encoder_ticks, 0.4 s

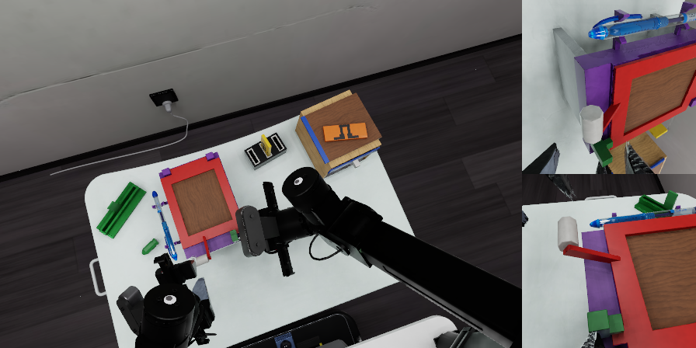R joints 30 107 64 -5 -41 -39, 340 8 150, 11 81 -57, 99 -13 -1, 0. L joints -34 77 53 -27 -5 -119, 309 111 182, 49 -25 -83, 86 1 50, 44. Camera 303 -3 807, 21 -9 -97, -34 -94 1
2385,3264,2773,1987,1579,1609,0,1662,2924,2646,1743,1986,696,44

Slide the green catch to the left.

2403,3274,2785,2005,1599,1637,0,1662,2924,2646,1743,1986,696,44
